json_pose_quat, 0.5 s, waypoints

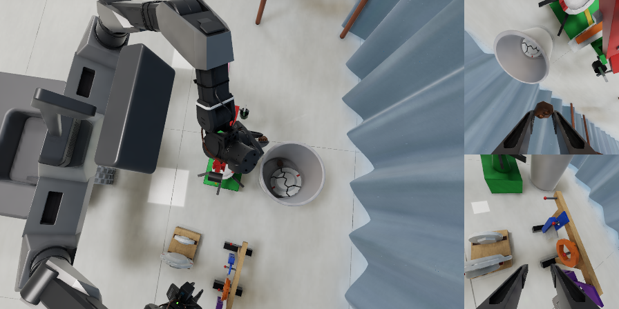R 293 -414 223, 36 19 -91, 89 -37 27, 32. L 428 77 411, 65 34 -69, -65 71 -27, 25. Camera 365 -89 1080, -2 16 -99, 99 15 0
{"right": {"position": [0.293, -0.414, 0.223], "rotation": [0.023, 0.802, 0.560, 0.205], "gripper": 0.032}, "left": {"position": [0.428, 0.077, 0.411], "rotation": [0.396, -0.379, 0.836, 0.021], "gripper": 0.025}}

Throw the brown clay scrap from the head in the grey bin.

{"right": {"position": [0.286, -0.406, 0.224], "rotation": [0.011, 0.846, 0.503, 0.173]}, "left": {"position": [0.474, 0.066, 0.373], "rotation": [0.401, -0.329, 0.854, 0.043], "gripper": 0.000}}
